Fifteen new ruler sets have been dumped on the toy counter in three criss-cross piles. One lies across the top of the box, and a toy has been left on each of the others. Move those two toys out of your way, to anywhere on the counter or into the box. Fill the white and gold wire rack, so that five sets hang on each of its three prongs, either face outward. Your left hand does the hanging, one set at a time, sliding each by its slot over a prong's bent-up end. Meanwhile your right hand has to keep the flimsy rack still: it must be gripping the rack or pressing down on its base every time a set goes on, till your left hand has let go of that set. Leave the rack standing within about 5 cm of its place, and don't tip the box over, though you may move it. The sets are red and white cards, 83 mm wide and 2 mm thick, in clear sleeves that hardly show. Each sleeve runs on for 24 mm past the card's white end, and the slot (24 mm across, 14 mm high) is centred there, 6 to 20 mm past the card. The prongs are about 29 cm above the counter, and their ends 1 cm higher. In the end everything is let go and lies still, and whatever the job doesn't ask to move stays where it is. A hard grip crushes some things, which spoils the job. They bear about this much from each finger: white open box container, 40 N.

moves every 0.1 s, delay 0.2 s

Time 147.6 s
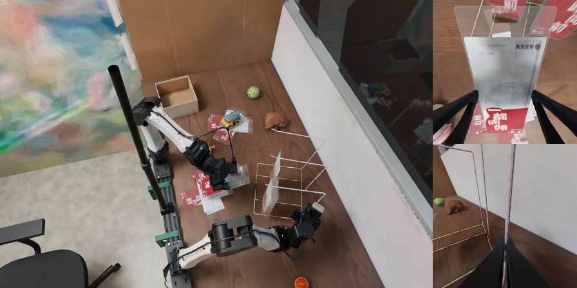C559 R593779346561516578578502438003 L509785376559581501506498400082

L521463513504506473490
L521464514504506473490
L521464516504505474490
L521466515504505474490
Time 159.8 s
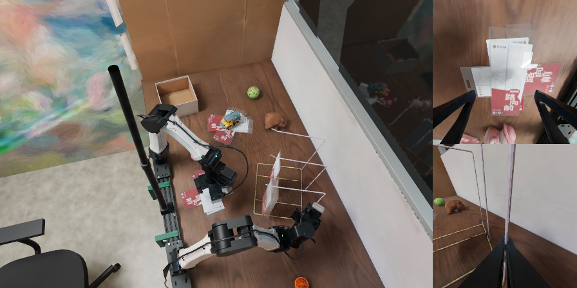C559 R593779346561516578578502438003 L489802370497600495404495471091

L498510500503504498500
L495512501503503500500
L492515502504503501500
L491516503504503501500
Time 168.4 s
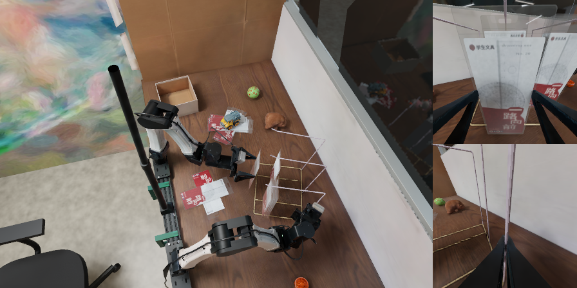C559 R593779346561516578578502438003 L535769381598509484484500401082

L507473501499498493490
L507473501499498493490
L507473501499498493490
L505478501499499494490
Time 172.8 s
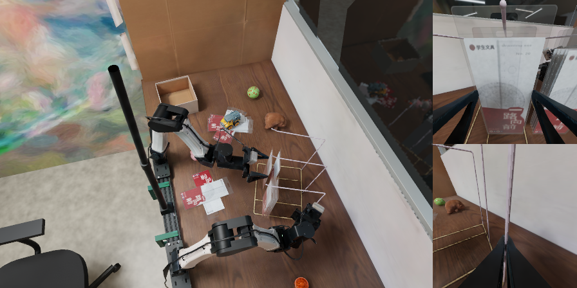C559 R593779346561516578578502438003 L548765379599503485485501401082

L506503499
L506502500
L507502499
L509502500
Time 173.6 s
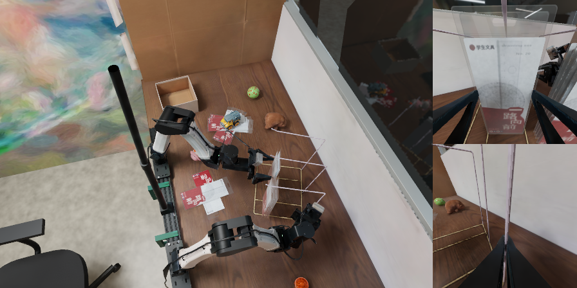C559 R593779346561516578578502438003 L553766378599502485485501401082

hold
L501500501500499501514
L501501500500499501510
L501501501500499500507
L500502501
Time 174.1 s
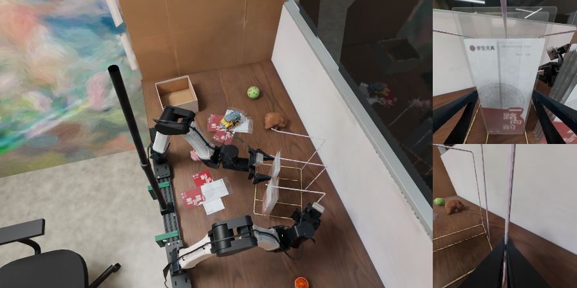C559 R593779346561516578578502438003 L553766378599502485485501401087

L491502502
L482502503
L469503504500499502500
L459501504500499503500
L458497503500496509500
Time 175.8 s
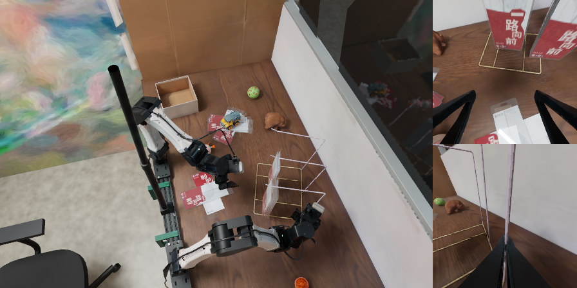C559 R593779346561516578578502438003 L514784379569572508505506400091

L474516489491488519500
L473518488490489520500
L472518487490489520500
L472519486490490521500
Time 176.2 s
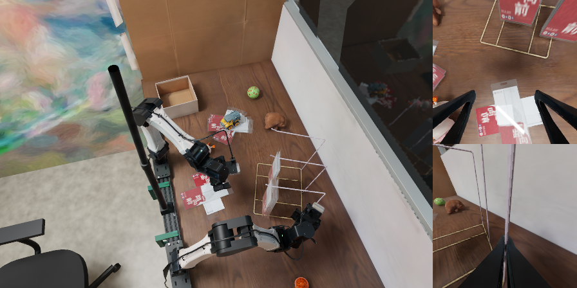C559 R593779346561516578578502438003 L505789378549586513517505402091

L472520486490490521500
L472522486489490522500
L472522488489490523500
L475523489489491522500
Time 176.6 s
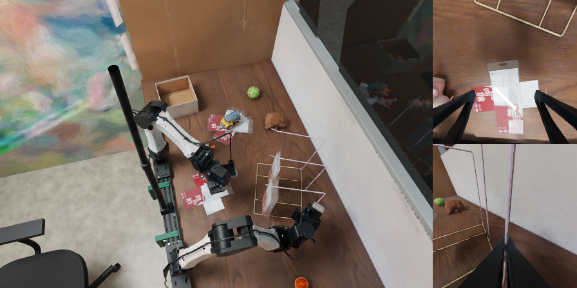C559 R593779346561516578578502438003 L497794376528595511524504403091

L480521492490491519500
L483517494492493516500
L488514496494495510500
L493512498496497506500
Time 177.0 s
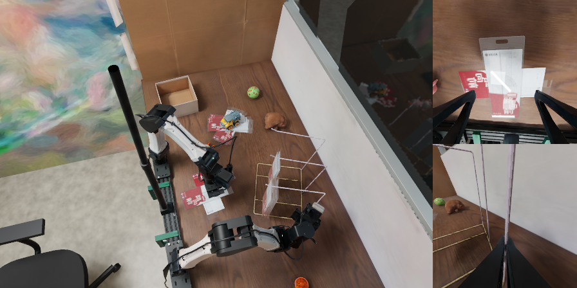C559 R593779346561516578578502438003 L490802374504600503533501405091

L495511501499498503500
L495513503500498503500
L494515505501499503500
L492516506501499503500
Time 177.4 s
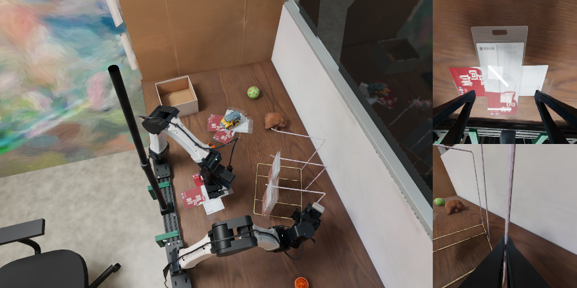C559 R593779346561516578578502438003 L490804372501600499534499406091

L491517507502499503500
L490513507502499504500
L490511507502499504500
L490509507502499503500
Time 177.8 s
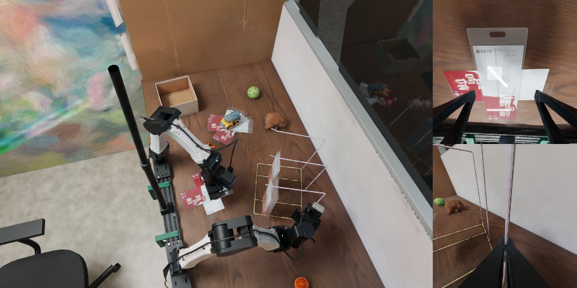C559 R593779346561516578578502438003 L490806372501600499535498406091

L490508506502499503500
L491508506502499503500
L491507506501499503500
L493506504
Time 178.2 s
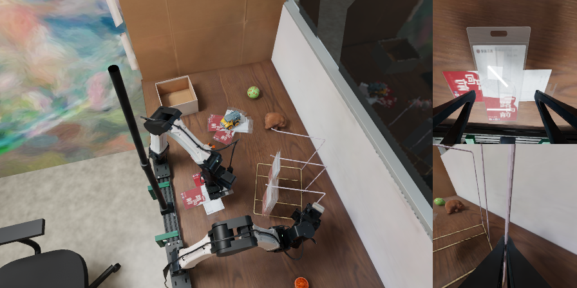C559 R593779346561516578578502438003 L490807373501600499535499406091

L496503502
L498501501
hold
hold
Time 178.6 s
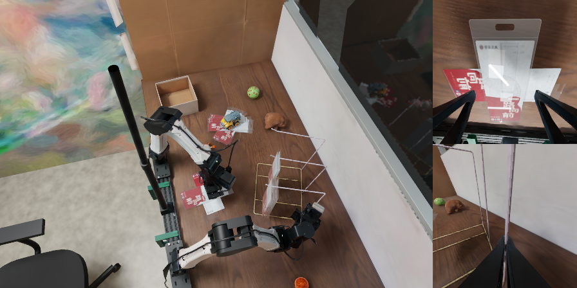C559 R593779346561516578578502438003 L488808374499600500535501406091

hold
hold
L501505500
L501510500
L500513500
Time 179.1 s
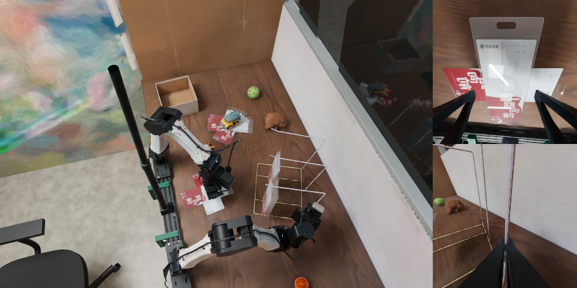C559 R593779346561516578578502438003 L488809374499600500536500407091

L498511501
L498509501
L499508500
L499508500
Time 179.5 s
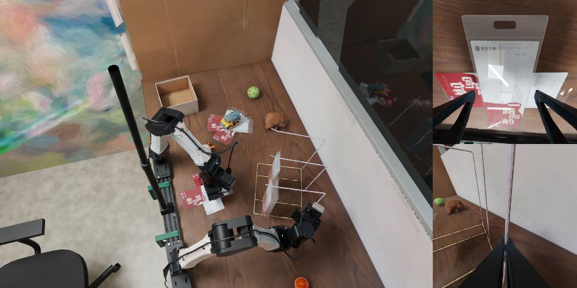C559 R593779346561516578578502438003 L488812374499600500536500407091

L498508501
L498509501
L498507501
L498505500
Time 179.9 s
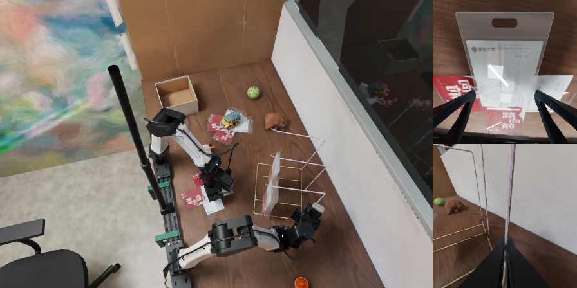C559 R593779346561516578578502438003 L488815374499600500536500407091

L498504501
L498504501
L498504501
L498504501
L498504501
L498503501
L498503501
L498503501
L498503501
L498503501
L498503501
L498503501
L498503501501501501483
L498503501501501501483
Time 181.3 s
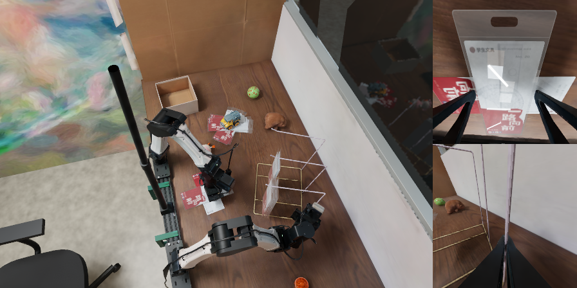C559 R593779346561516578578502438003 L489815374499600499536500407091

L497503501501501501491
L497503502502501501491
L501496503502501501491
L504489504
L511478505
L517468506
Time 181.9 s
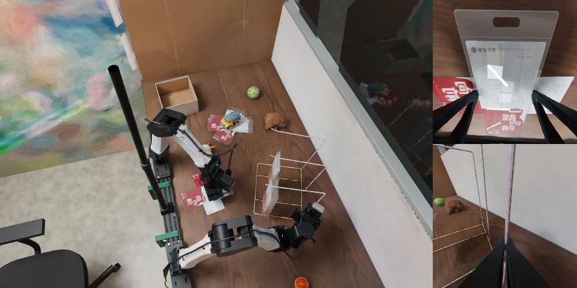C559 R593779346561516578578502438003 L489815374499600499536500407083

L525457500500503492490
L526450497500506486490
L526446498502508479490
L528440498504510473490
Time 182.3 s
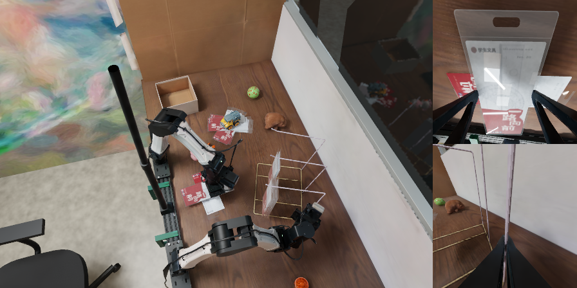C559 R593779346561516578578502438003 L490810377494600503537505407083

L530441499505510470490
L530444500507511470490
L531448502507510470490
L530451504507510470490
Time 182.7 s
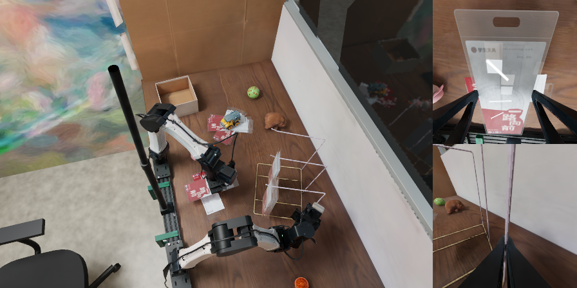C559 R593779346561516578578502438003 L495799377513599506530502405083

L527454505507510470490
L522458508508509471490
L521461509509509472490
L520461509509509472490
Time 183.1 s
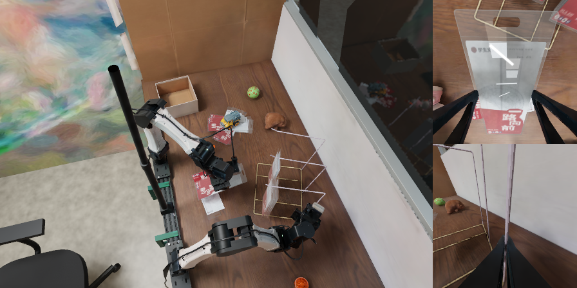C559 R593779346561516578578502438003 L505789377541591507522497402082

L520461509509509473490
L519461509508509473490
L518462509508508473490
L517463510508508474490
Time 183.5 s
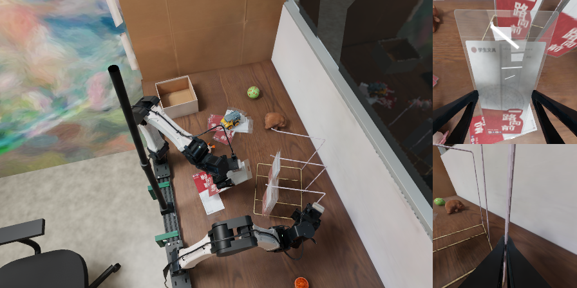C559 R593779346561516578578502438003 L512782378565576505513496401082

L517464511508507475490
L518465512507507475490
L518466512507506475490
L517468510506507476490
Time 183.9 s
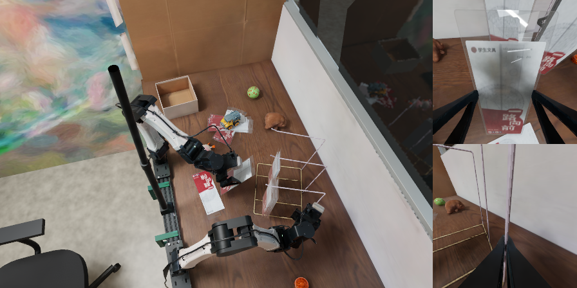C559 R593779346561516578578502438003 L520776378584554499502495400082

L517470507505508477490
L517474504505509478490
L517482501505509481490
L514487498505508484490
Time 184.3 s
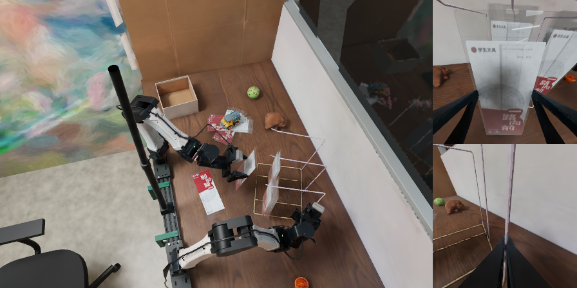C559 R593779346561516578578502438003 L528766381596526495497494400082

L512488497505507487490
L507489496504506491490
L507489497503504494490
L507488496502503495490
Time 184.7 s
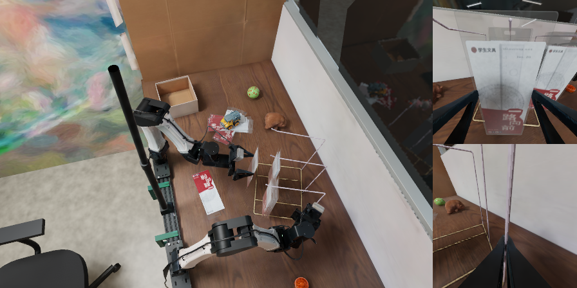C559 R593779346561516578578502438003 L533764382599509490490497401082

L509486497501502495490
L510482497501502494490
L512478497500502492490
L512474496500502492490
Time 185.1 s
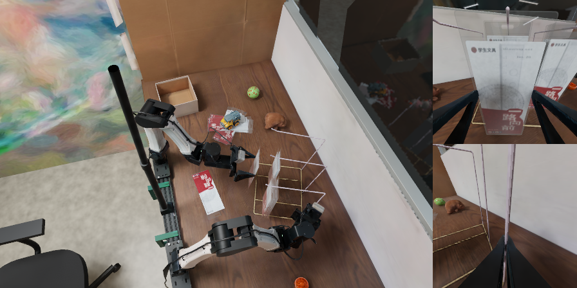C559 R593779346561516578578502438003 L535767382599509488488499401082

L510474496500502492490
L507473497499501493490
L506474497499501493490
L506474497499501493490
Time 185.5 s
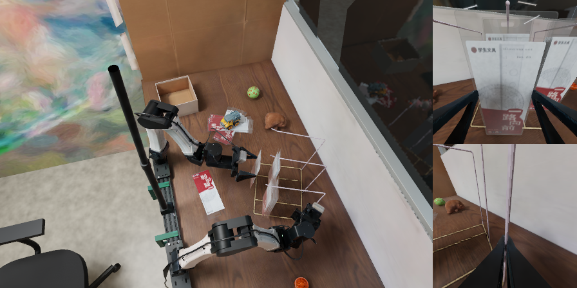C559 R593779346561516578578502438003 L536768381599508487487500401082

L506474497499501493490
L504478498500500494490
L502484499500500496490
L500489500
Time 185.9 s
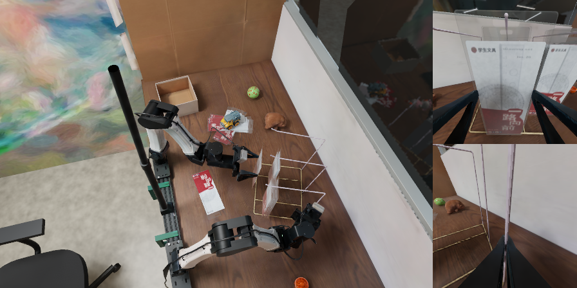C559 R593779346561516578578502438003 L538764381599505486486500401082

L499490500
L499492501
L499494500
L500498500
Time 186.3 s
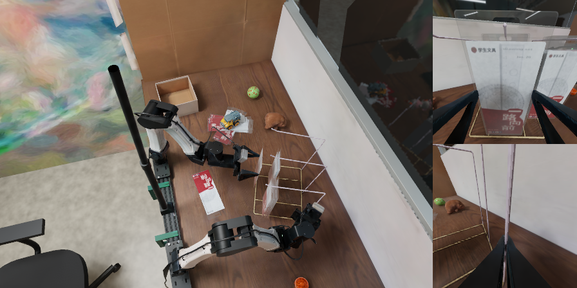C559 R593779346561516578578502438003 L538762381599503486486500401082

hold
hold
L503500500
L506500499
L507501499
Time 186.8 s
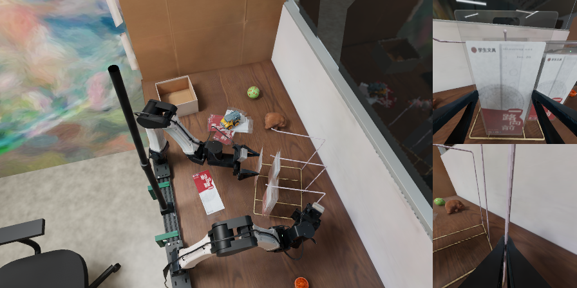C559 R593779346561516578578502438003 L538761381599502486486500401082

L509506499499500502490
L510510499500500503490
L511514498500500504490
L508517498500500505490
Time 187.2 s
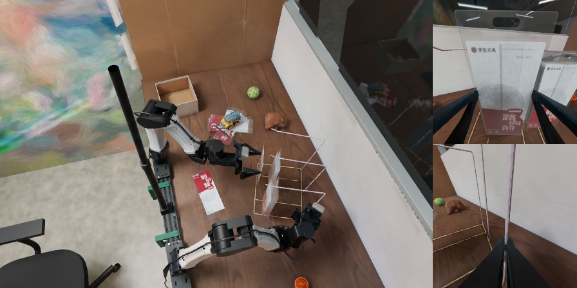C559 R593779346561516578578502438003 L540757380599498486486499401082

L505517499500501505490
L503516499500501504490
L503516499500500504490
L503515499500500504490
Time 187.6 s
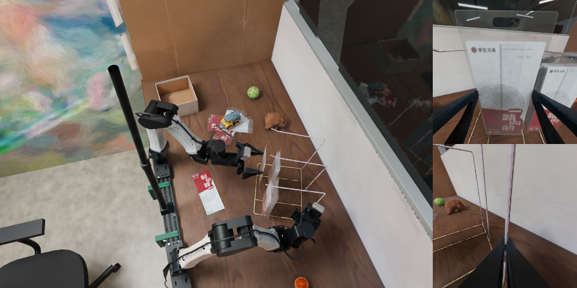C559 R593779346561516578578502438003 L541757380599499486486499401082

L503515499500500504490
L502512499500500503490
L501508499
L500504500
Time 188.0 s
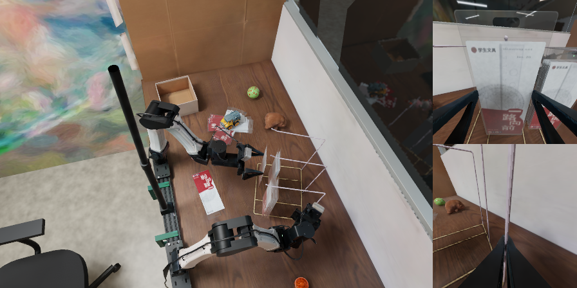C559 R593779346561516578578502438003 L542760380599501486486499401082

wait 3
L501501500
L503502499
L505502499
L507500499
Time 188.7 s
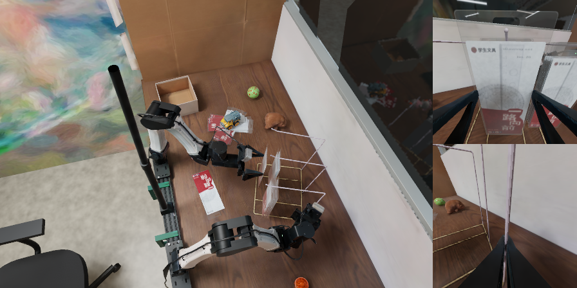C559 R593779346561516578578502438003 L542761380599503486486499401082

L507497499
L507497500
L508500499
L510503499
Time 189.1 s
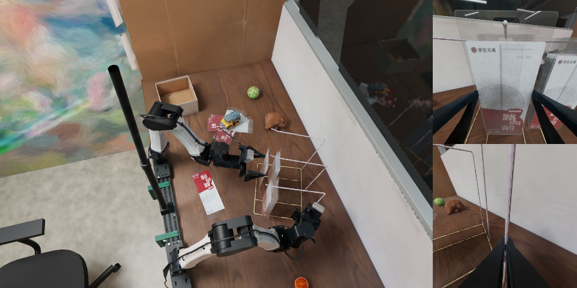C559 R593779346561516578578502438003 L544762380599503486486499401082

L511505499
L511505499
L509505499
L508505499
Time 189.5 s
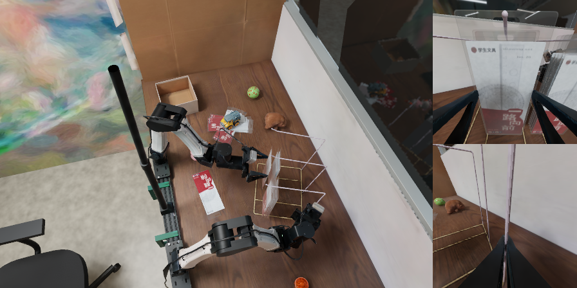C559 R593779346561516578578502438003 L547763379599502487487499401082

L508504500
L509505500
L509505500
L506503500
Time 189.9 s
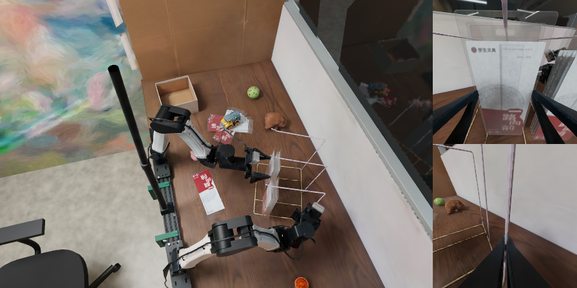C559 R593779346561516578578502438003 L550765379599502486487499401082

L503502500
hold
hold
hold
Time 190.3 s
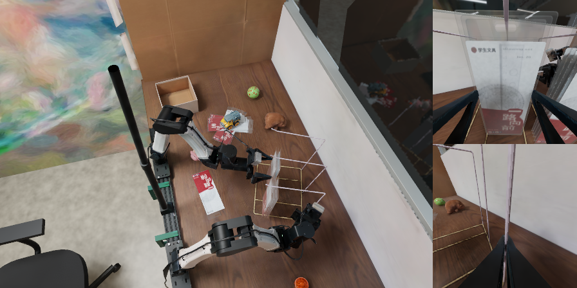C559 R593779346561516578578502438003 L551765378599502486486499401082

hold
L501501500500501500514
L500501500500500500510
L500501500500500500507
hold
L491500501
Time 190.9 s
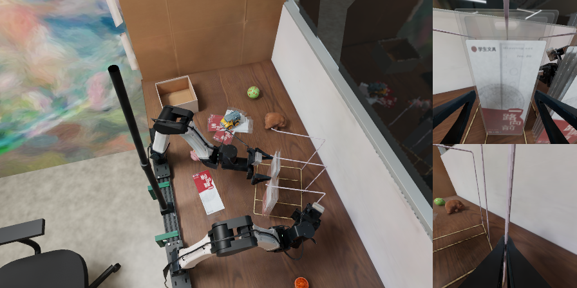C559 R593779346561516578578502438003 L552766378599502486486499401091

L483500503
L471503503500502503500
L462502503501503505500
L461499499501508510500
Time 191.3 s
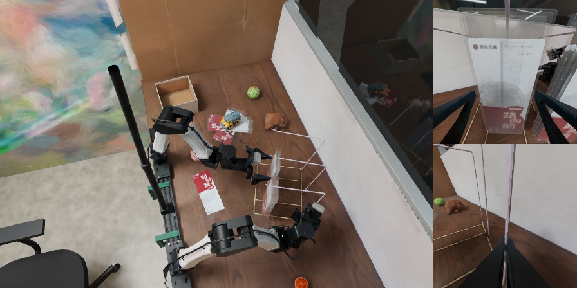C559 R593779346561516578578502438003 L550767379599503486486499401091

L463502495502512514500
L465504491502515516500
L466505491503516516500
L467508492504516516500
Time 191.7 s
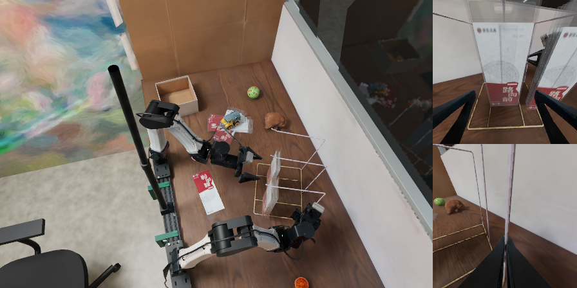C559 R593779346561516578578502438003 L539770380596519480479500402091

L468508491504517515500
L470506489506518514500
L473502488506518512500
L476496487507518510500
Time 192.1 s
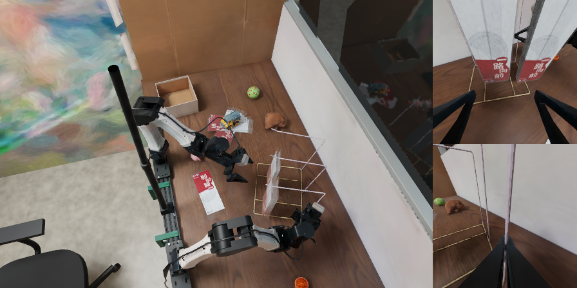C559 R593779346561516578578502438003 L527779379582547467464497407091

L477496488508518510500
L477497489509519509500
L478498489509519509500
L478499490510519508500
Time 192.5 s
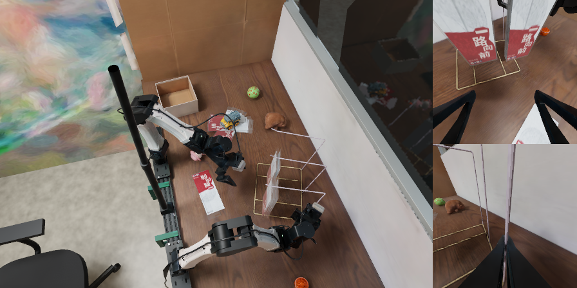C559 R593779346561516578578502438003 L518783376563566460450495414091

L479502490511519509500
L478507489512519509500
L478511488513519510500
L476513487514520510500
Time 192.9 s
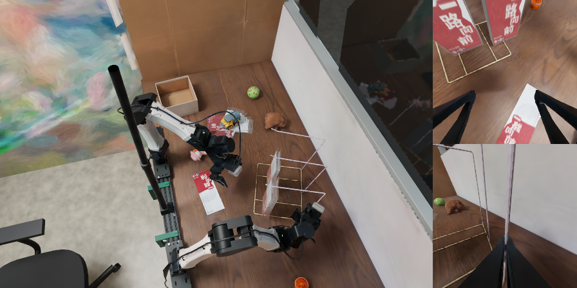C559 R593779346561516578578502438003 L511786375545580459438495422091

L477513488515520509500
L479513490516519508500
L480514493517518508500
L480516494518518507500
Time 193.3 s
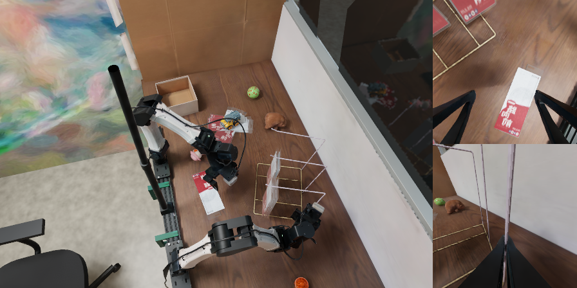C559 R593779346561516578578502438003 L502791372524591465425494434091

L480517495519518507500
L481518496519518507500
L482518497520518506500
L484518498519517505500
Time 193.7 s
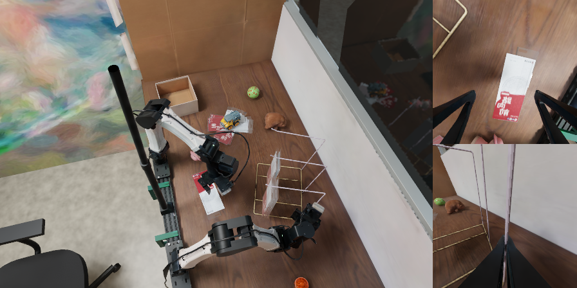C559 R593779346561516578578502438003 L495797369506598479415494447091

L486517498517515503500
L490514500514512502500
L494512501510508500500
L497510501506505499500
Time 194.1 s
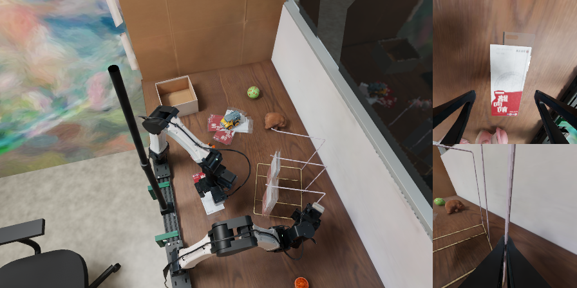C559 R593779346561516578578502438003 L490802368498600493409495459091

L497509501504504499500
L496510501504503500500
L493511502504503501500
L492512502503503501500
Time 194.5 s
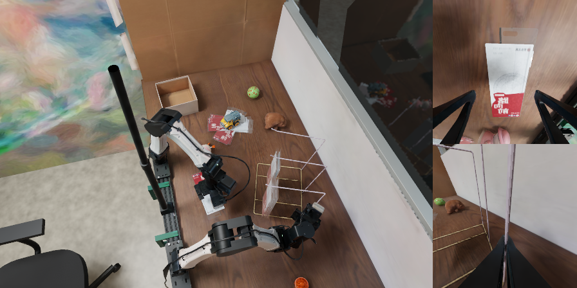C559 R593779346561516578578502438003 L490805367498600497408497461091

L492512502503503500500
L490511505504503501500
L488510506504502502500
L489508506504502502500
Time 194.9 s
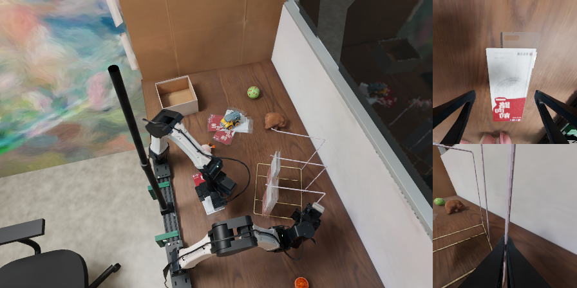C559 R593779346561516578578502438003 L491807366499600497407498462091

L490507506504502502500
L490507506504502502500
L490507506504502502500
L492505505503502502500
